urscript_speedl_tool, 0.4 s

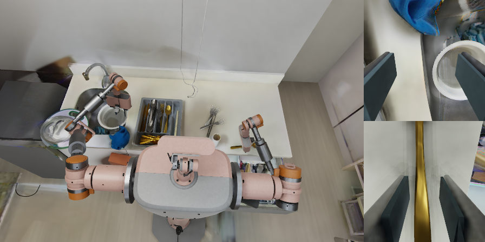R 422 1260 531, 25 97 2, 8 0 -100, 25. L -360 1164 704, -7 98 -16, -98 -4 19, 51. Camera 1293, 2 87 49, 100 -2 0

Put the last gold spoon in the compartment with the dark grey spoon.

speedl(in_tool([-0.019, -0.014, 0.014, 0.00, 0.00, 0.00]), a=5) # right
rq_move(172) # right
speedl(in_tool([0.000, 0.000, 0.000, 0.00, 0.00, 0.00]), a=5) # left
rq_move(90) # left
